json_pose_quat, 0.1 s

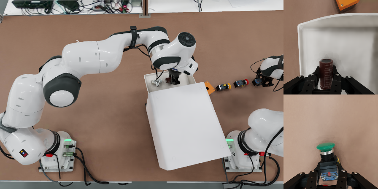R 378 -722 25, -1 0 -100, -98 -20 1, 40. L 332 -141 173, 0 1 -100, -98 -21 -1, 31. Camera -78 8 1035, 35 2 -94, 0 -100 -2
{"right": {"position": [0.378, -0.722, 0.025], "rotation": [0.004, 0.774, -0.633, -0.002], "gripper": 0.040}, "left": {"position": [0.332, -0.141, 0.173], "rotation": [0.007, -0.778, 0.628, 0.003], "gripper": 0.031}}

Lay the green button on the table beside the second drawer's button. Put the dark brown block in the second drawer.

{"right": {"position": [0.390, -0.724, 0.019], "rotation": [0.002, 0.776, -0.631, -0.003], "gripper": 0.000}, "left": {"position": [0.332, -0.141, 0.172], "rotation": [0.005, -0.776, 0.631, 0.001], "gripper": 0.000}}
